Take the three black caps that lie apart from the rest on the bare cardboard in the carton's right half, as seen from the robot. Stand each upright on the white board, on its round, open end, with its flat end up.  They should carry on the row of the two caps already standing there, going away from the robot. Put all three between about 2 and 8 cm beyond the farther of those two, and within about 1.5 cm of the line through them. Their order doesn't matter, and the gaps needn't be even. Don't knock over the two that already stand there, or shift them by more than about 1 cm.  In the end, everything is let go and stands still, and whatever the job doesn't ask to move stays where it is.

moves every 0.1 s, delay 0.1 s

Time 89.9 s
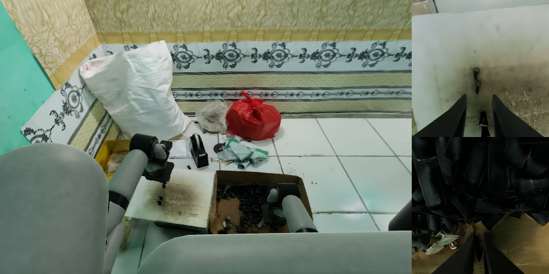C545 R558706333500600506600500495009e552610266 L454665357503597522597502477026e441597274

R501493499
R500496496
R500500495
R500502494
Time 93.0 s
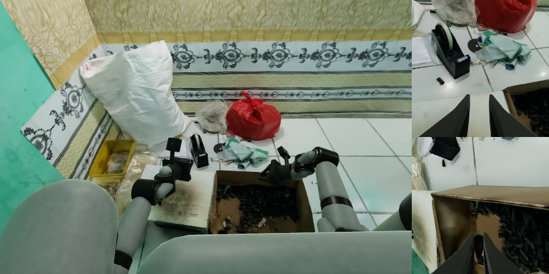C545 R544671364434568532568572487009e562603279 L481651370543544579590475465020e447608249

R481482522498505509500 L520497501507501491500
R477480523497506510500 L520494503508500489500
R476481522498505510500 L520494503508500490500
R474481521497506509500 L521493502507500490500
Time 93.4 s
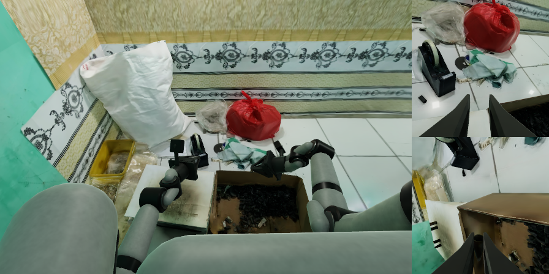C545 R536664372428560534557580479009e557598287 L488649372547530583587468462020e452610248

R475482520495507508500 L521492502507500489500
R472481520495507509500e483485519 L521492503508500489500
R469480520495507508500 L522493503507499489500
R472482519495508506500 L522492502507499489500
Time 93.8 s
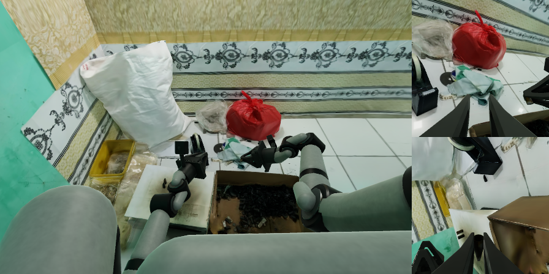C545 R527658379425555538544583467009e550592294 L495646373549515586583461460020e458612248

R472483517495507506500 L521491502507499489500
R479488511497504504500 L513495501504500493500
R484491510498504502500 L511500504502500496500
R487494510497505501500 L510502508
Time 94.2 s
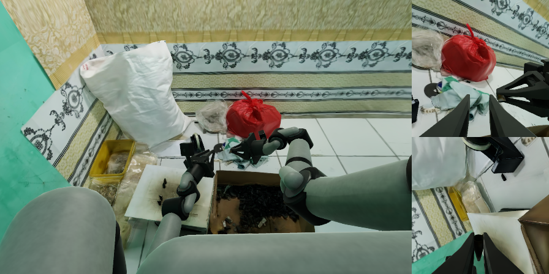C545 R518653383425552540536583458009e543587299 L500644374548505587579455459020e464612250

R487494509497505501500 L511502509
R487492509498504501500 L509496510
R490495507499503501500 L507497508
R493497506499503500500 L507499505
